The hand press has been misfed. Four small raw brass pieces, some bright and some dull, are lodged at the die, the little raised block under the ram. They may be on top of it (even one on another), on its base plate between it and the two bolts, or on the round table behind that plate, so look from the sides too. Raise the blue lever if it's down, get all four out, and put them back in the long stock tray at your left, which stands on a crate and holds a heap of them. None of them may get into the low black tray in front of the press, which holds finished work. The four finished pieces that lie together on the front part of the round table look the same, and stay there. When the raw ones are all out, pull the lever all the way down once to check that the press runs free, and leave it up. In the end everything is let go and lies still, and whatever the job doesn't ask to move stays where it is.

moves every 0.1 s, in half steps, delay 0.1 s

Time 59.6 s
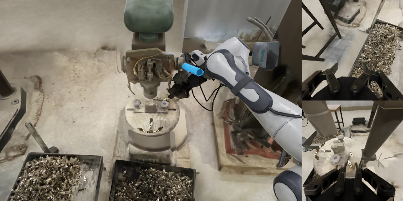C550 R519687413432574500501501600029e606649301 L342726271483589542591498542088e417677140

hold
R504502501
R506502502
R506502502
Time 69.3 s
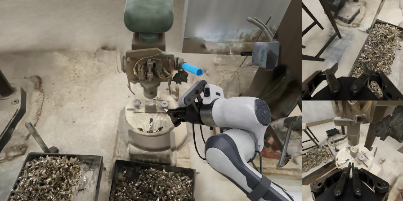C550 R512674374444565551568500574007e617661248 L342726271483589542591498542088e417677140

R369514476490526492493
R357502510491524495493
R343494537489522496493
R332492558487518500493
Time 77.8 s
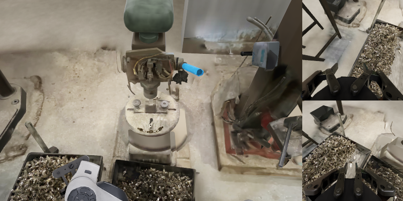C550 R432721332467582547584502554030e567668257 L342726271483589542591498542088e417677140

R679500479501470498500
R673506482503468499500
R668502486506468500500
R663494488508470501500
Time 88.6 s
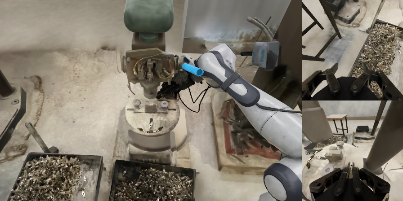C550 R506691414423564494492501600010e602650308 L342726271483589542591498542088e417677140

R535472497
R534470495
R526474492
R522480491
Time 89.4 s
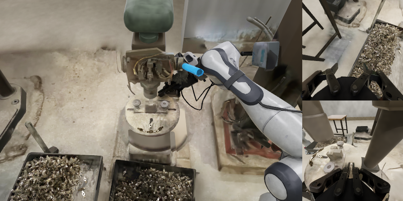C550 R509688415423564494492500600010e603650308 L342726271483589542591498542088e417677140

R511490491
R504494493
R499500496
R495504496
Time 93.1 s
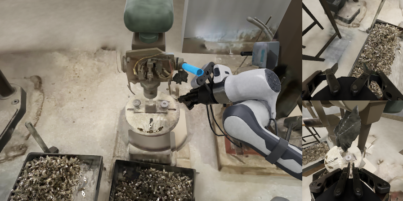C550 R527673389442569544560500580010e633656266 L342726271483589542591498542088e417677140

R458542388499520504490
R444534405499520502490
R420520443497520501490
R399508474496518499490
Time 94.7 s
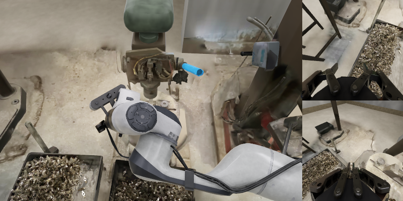C550 R455674369464576554580496560010e590650292 L342726271483589542591498542088e417677140

R385582446479508499490
R402600428482506498490
R415608416484506497490
R424610413485508495490
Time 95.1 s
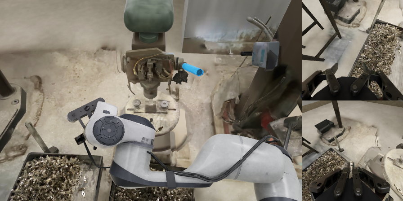C550 R440686358466580550582499557010e580654303 L342726271483589542591498542088e417677140

R427612411487508494490
R426616413487508494490
R424618413486506493490
R422622414486508493490
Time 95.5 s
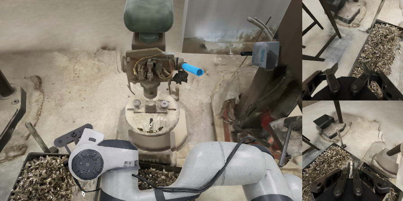C550 R432700342469582549585500553010e572658305 L342726271483589542591498542088e417677140

R422626418486508493490
R424630421487508494490
R432642432488506492490
R441652444490506492490
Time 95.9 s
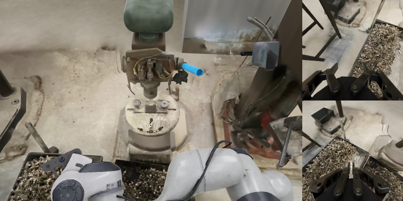C550 R424713329472584546586501551010e564663306 L342726271483589542591498542088e417677140

R455662465492504493490
R466666482496502494490
R475662493
R487660502
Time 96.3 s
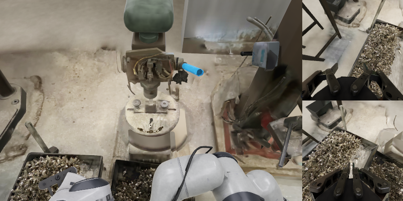C550 R417735322474586544587501549010e555669307 L342726271483589542591498542088e417677140

R495644502
R499628502
R500608500
R501594498
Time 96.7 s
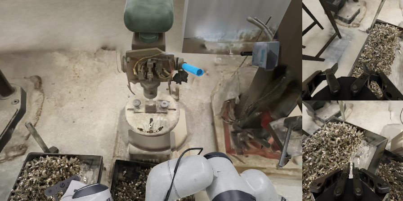C550 R417750323475586544587501548010e553672309 L342726271483589542591498542088e417677140

R501576498
R501564498
R500552500
R500544500
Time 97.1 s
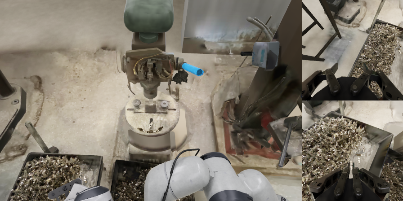C550 R417756323475586544587501549010e551674309 L342726271483589542591498542088e417677140

R500540500
R500540500
R499536497499500497514
R499526497499500497512
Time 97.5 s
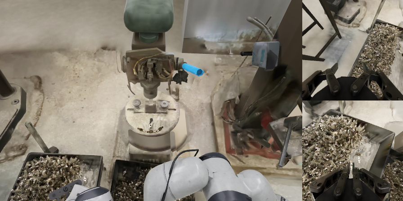C550 R417760323475586544587500549010e551674309 L342726271483589542591498542088e417677140

R498512499498500499512
hold
hold
hold
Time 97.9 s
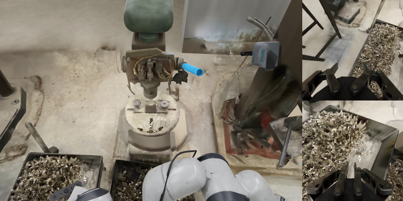C550 R417762322475587544587500549022e550675309 L342726271483589542591498542088e417677140

hold
hold
hold
hold
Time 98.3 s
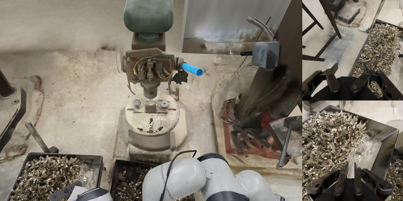C550 R417761322475586544587500549022e550675309 L342726271483589542591498542088e417677140

hold
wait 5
R503494499
R503486499
R503464499
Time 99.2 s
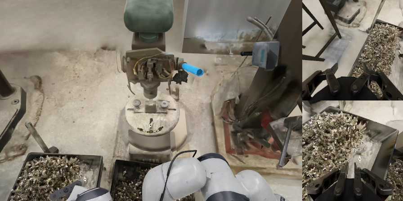C550 R416761323475586544587501549022e550675309 L342726271483589542591498542088e417677140

R503444497
R510414497
R515390494
R529368495504498495540
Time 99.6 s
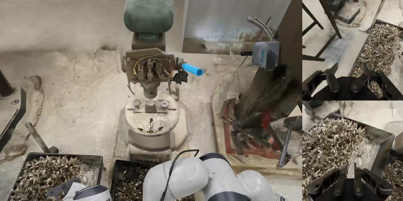C550 R415751324474586544588503547022e552673308 L342726271483589542591498542088e417677140

R544356496508500496540
R565358501511500499540
R583364503513502500540
R604378511517502500528
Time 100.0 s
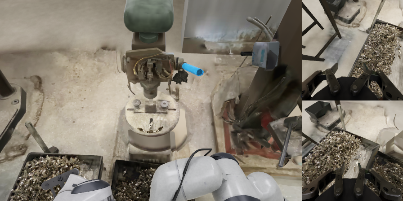C550 R418732324473584547589503546056e557667305 L342726271483589542591498542088e417677140

R624392515519504500515
R637402520521504501500
R643404520523504501500
R643404522525504502500
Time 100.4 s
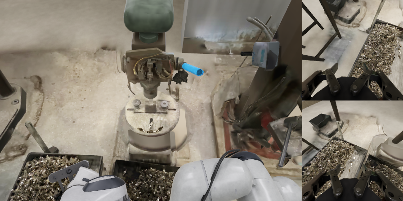C550 R433711328472578556590502543077e573656297 L342726271483589542591498542088e417677140

R641404521524504504500
R639404520524504504500
R638402524524504504500
R636402528526506505500
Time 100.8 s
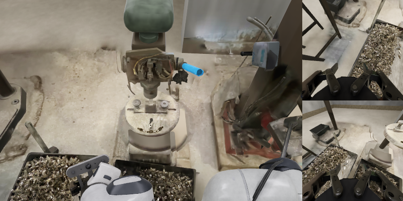C550 R450694330471570565592501539077e591650287 L342726271483589542591498542088e417677140

R634400527525506507500
R633400527523504508500
R631400526523504508500
R631400526521504507500
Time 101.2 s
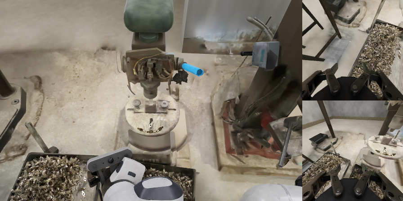C550 R466678334471560574593501536077e606649276 L342726271483589542591498542088e417677140

R631400526521504507500
R627402525521504507500
R625402524520504509500
R626404522520504509500
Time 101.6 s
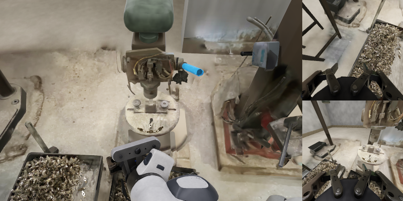C550 R481663338471551581595503532077e619652268 L342726271483589542591498542088e417677140

R623402523520504509500
R623402523520504509500
R621400525520504509500
R621400525520504509500
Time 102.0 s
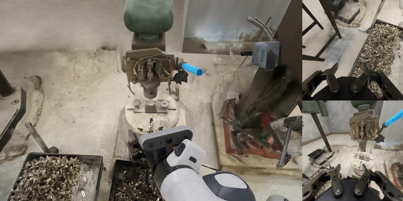C550 R500645341471541586595507529077e631657261 L342726271483589542591498542088e417677140

R620398527522504510500
R619398528522504510500
R619398530524504510500
R615402529522506510500
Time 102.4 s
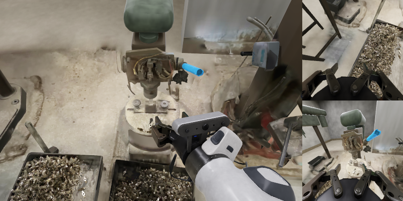C550 R516628345470532590595513527077e639662256 L342726271483589542591498542088e417677140

R611408528523506508500
R598418529519506507500
R584426531520506505500
R563444545516504503500
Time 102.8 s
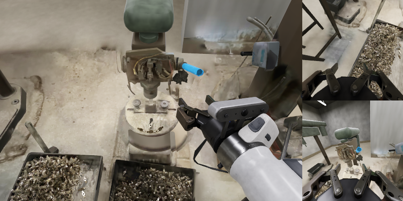C550 R530615348471523593595517526077e644666254 L342726271483589542591498542088e417677140

R543458559515504501500
R522478571511504498500
R505494578508504496500
R490506579506502494500
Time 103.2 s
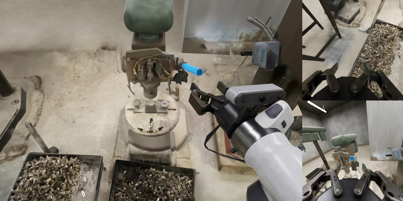C550 R535610356471518594595519525077e644666253 L342726271483589542591498542088e417677140

R479512579504500493500
R478512575504500493500
R480510569504500495500
R486506554504500495500
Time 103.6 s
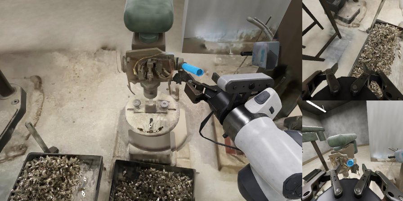C550 R532612366471518594595518525077e641664255 L342726271483589542591498542088e417677140

R490502541
R493498525505502498500
R497496516505502498500
R498494512505502498500
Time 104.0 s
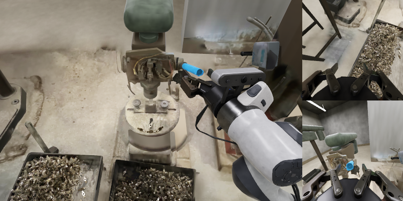C550 R531613370471519594595518526077e639662256 L342726271483589542591498542088e417677140

R499494510
R499494510
R499494510
R499494510
R499496510
R497498509
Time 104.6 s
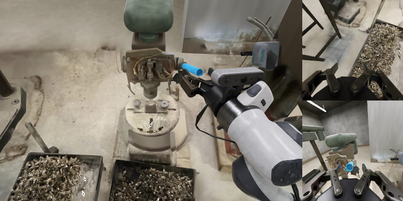C550 R531612370472517594595517525077e639662256 L342726271483589542591498542088e417677140

R496500505
hold
hold
hold
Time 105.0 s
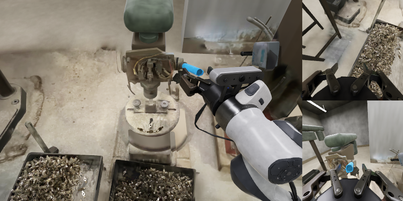C550 R531612371472517595595516525077e639662256 L342726271483589542591498542088e417677140

hold
R501498498500500500460
R501498498500500500460
R501498498500500500460
R501498498500500500460
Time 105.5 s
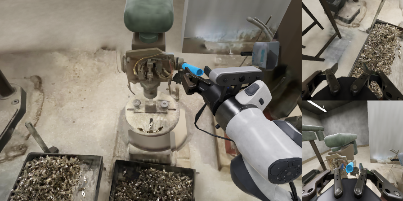C550 R531612371472517595595516525044e638662256 L342726271483589542591498542088e417677140

R501498498500500500460
R501498498500500500462
R508500503498502499478
R508500503498502499478
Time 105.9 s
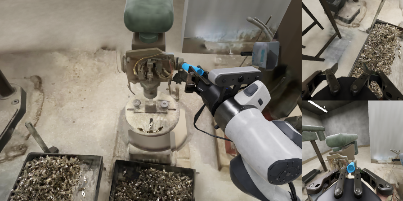C550 R530612371471517594595516526022e638662256 L342726271483589542591498542088e417677140

R508500503498502499478
R508500503
R508500503
R508500503
R508500503
R508506496
R507512492499500497490
R507530481501498492490
R508550471502496488490
R507574462504496482490
R507598456506494477490
R507618456505494474490
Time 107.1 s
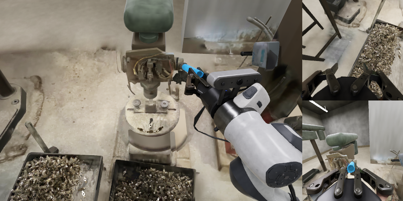C550 R530614370472516595596513526022e639663255 L342726271483589542591498542088e417677140

R507630460505494474490
R509634474505494474490
R510636482505496474490
R510634495505498474490
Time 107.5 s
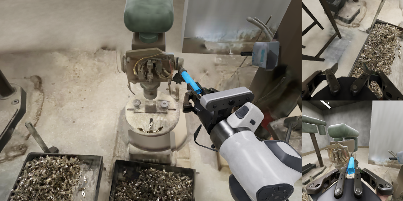C550 R530628366473516595596500527022e643667251 L342726271483589542591498542088e417677140

R511634506505500474490
R511628517504502476490
R512624525505504479490
R513614536507506481490
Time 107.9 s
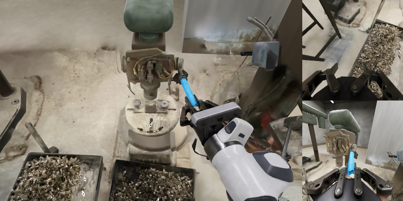C550 R530642367477516596596487526022e644670248 L342726271483589542591498542088e417677140

R515606543506508483490
R513592547506508487490
R513580547506510489490
R514570545503510492490
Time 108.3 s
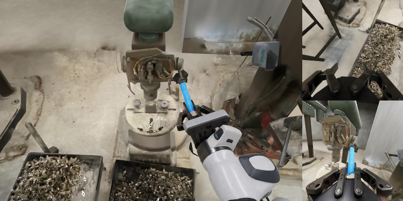C550 R531653372481514597595478521022e640670245 L342726271483589542591498542088e417677140

R514562545500510494490
R513554543499508496490
R512548540499508496490
R513542536501508498490
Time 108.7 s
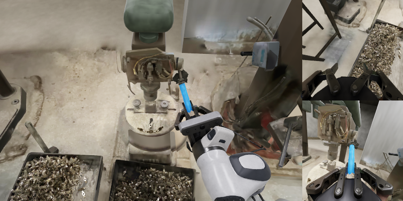C550 R531658377486513598595474517022e636668244 L342726271483589542591498542088e417677140

R512538534501506498490
R512536532
R511532529500506500490
R512530527
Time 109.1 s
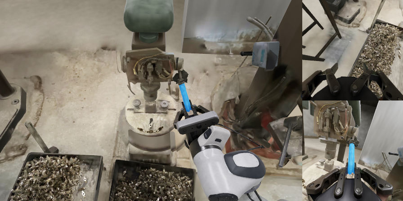C550 R532661380488512599595473515022e633667243 L342726271483589542591498542088e417677140

R512530527
R510528525498504499490
R510526525500504500490
R510526525
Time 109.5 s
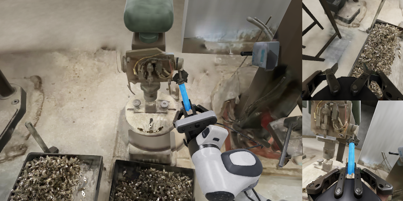C550 R532662382489511599595472513022e630666243 L342726271483589542591498542088e417677140

R512526525500506500490
R512526525
R512526527
R512526527498506499490
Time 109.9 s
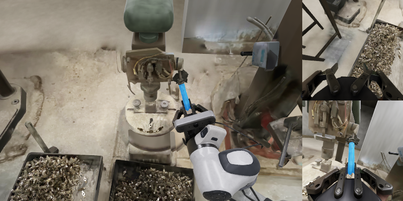C550 R532663383491510599595471512022e629666244 L342726271483589542591498542088e417677140

R512526527
R511526529498506499490
R512526532498506499490
R512526532498506499490
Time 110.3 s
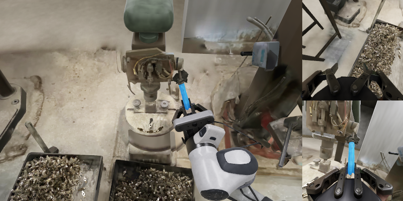C550 R532664385492509599595471510022e627665244 L342726271483589542591498542088e417677140

R510526531498506499490
R511524529
R510526531
R510526531
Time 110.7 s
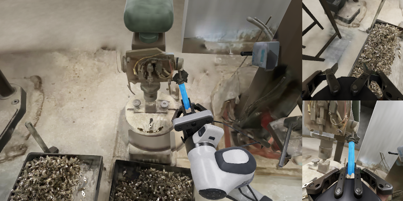C550 R532664385493509599595471509022e626665244 L342726271483589542591498542088e417677140

R510526531
R510526531
R510526531
R510526531
R510526531
R510526531
R510526531
R510522525496500501490
R509518518492496504490
R506506500492494506490
R503496484489490507490
R500480462489486509490
R497462442489484509490
